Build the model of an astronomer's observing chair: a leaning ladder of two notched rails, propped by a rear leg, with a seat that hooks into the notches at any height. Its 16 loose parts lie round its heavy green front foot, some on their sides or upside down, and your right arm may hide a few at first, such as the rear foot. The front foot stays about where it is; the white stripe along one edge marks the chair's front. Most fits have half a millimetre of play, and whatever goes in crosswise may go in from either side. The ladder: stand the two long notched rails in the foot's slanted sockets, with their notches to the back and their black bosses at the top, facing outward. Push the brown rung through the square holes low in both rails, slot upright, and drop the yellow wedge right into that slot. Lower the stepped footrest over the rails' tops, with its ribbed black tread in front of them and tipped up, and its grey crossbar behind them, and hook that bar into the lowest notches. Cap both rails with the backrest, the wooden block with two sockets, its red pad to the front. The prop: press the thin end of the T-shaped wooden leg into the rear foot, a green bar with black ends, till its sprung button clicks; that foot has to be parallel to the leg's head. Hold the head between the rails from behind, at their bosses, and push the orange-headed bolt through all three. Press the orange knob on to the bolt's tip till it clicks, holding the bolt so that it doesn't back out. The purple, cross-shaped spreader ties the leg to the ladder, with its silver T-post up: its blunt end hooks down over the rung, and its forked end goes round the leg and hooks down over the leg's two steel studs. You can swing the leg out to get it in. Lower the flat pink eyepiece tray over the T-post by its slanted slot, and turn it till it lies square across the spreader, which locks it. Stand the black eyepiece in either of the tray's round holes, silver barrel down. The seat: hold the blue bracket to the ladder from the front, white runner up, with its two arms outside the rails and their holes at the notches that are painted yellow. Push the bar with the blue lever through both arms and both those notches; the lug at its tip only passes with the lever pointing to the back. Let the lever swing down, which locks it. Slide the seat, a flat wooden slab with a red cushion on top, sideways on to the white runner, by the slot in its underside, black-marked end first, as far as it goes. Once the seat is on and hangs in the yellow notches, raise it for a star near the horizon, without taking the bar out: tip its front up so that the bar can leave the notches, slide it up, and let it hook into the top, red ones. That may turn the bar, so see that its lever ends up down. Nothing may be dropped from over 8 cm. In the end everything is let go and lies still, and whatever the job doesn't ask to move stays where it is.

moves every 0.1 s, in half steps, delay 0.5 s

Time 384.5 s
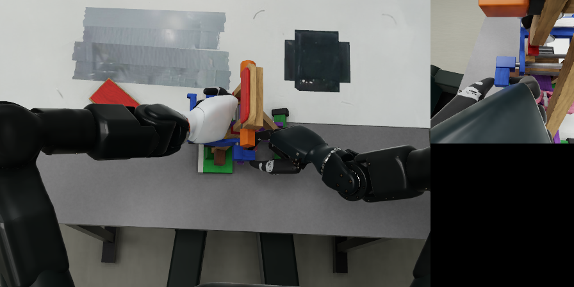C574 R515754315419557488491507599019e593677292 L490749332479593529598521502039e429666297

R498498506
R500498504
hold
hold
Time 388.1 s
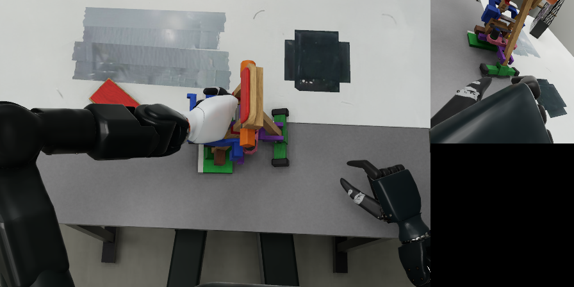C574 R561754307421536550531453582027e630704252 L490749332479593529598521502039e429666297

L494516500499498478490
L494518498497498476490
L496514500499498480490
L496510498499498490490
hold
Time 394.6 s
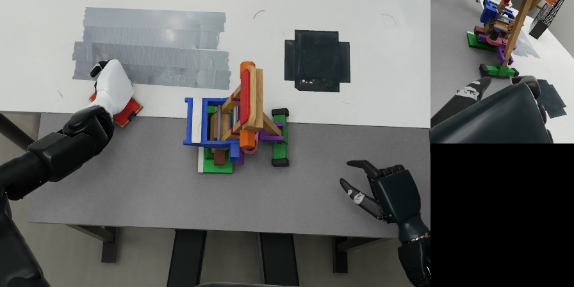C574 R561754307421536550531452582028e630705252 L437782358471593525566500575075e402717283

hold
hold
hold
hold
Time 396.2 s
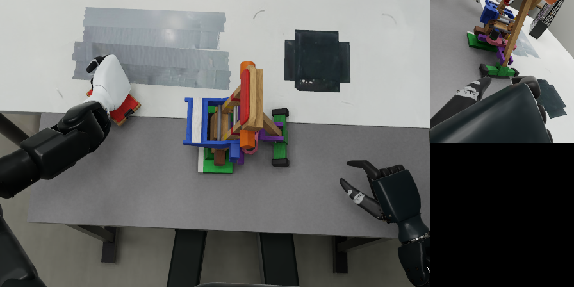C574 R561754307421536550531452582028e630705252 L437775357471593524566502575064e400712283

L500496504
L500496502
hold
hold
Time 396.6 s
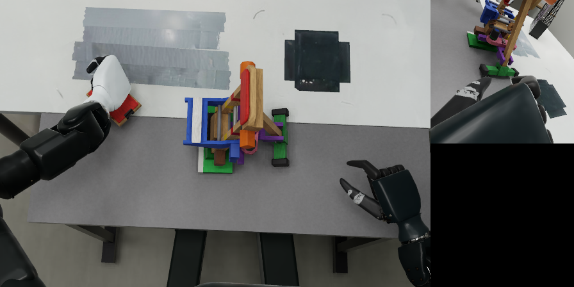C574 R561754307421536550531452582028e630705252 L437775357471593524566501575064e400713282

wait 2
L528488509
L557474517
L592458533500510498490
L610448544502516496490
L613440552502520496490
L617438552502524496490
L619436552502536496490
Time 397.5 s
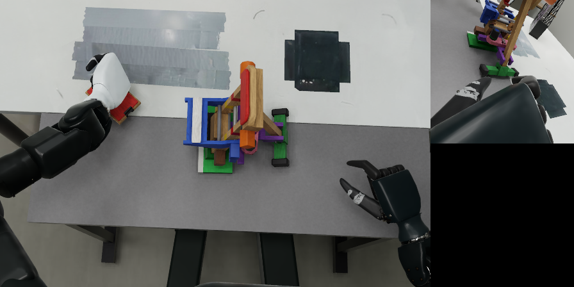C574 R561754307421536550531452582028e630705252 L438773358469592523565502576064e401712284

L621438548502546494490
L606442538500558496490
L596446529500566498490
L567460510500558498490
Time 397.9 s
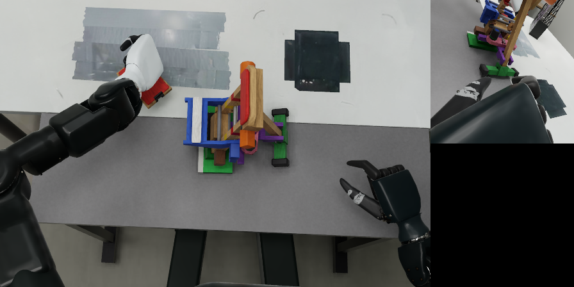C574 R561754307421536550531452582028e630705252 L457765366473593526573502568064e413709292

L546468496502550500490
L519484473502536504490
L502492458502522504490
L500498466500512500490e482470495
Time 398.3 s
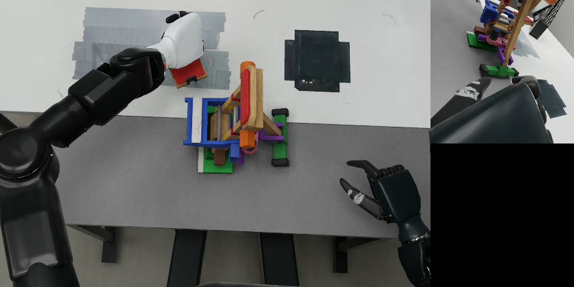C574 R561754307421536550531452582028e630705252 L480754373489594532593498536064e425701299

L493502488e496478498
L494498502
L500496502
hold
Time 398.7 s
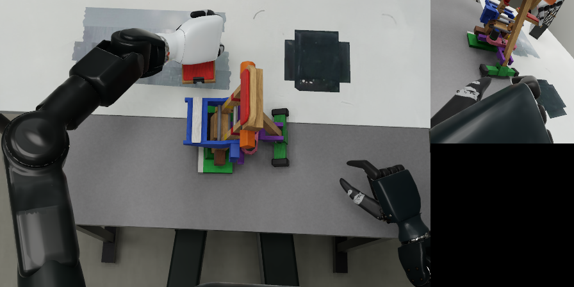C574 R561754307421536550531452582028e630705252 L490749370501594535600498505064e432690301

hold
hold
hold
hold
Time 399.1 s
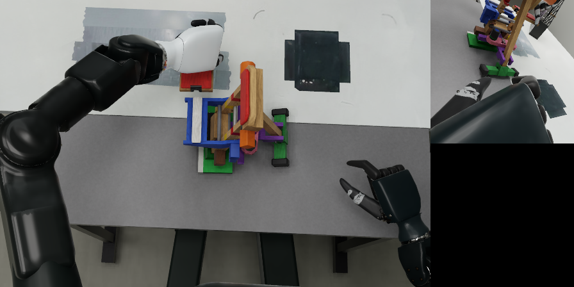C574 R561754307421536550531452582028e630705252 L489750367501594535600499501064e429687301

L500500496502498500490
L501500490504498502490
L499502488
L499502490e504476500
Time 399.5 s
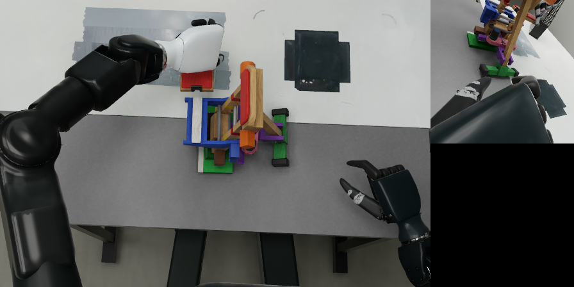C574 R561754307421536550531452582028e630705252 L489749367501594535600498501064e429687301

L498500496e508476500
hold
hold
hold
hold
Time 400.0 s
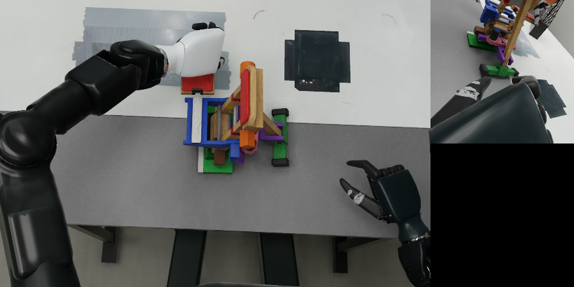C574 R561754307421536550531452582028e630705252 L490750366501593536600498502064e428686301

hold
L504502498
L508504494
L506504496
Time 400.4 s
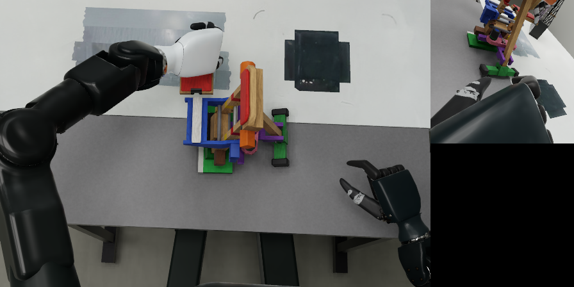C574 R561754307421536550531452582028e630705252 L489749366500593537600499502064e429683301

L502502498e508492502
Le506492502
hold
hold
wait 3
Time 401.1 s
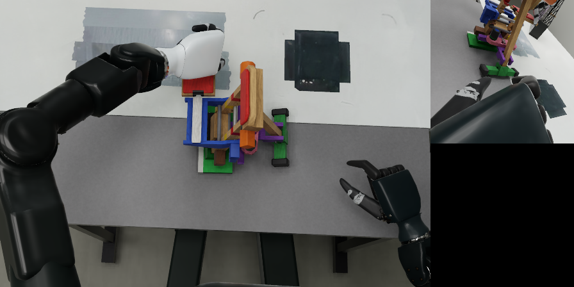C574 R561754307421536550531452582028e630705252 L490750365501593536600498503064e429683301

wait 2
L500500500
L500502498
L498500496
L494500496e504482500
L494500496e506480500
L494500494
L499500490
L499502486
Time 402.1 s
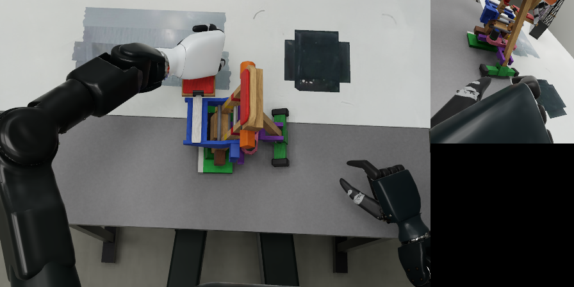C574 R561754307421536550531452582028e630705252 L490750365501593537600498502064e429682301

L497500490
L500500494
L500502496
L500502496
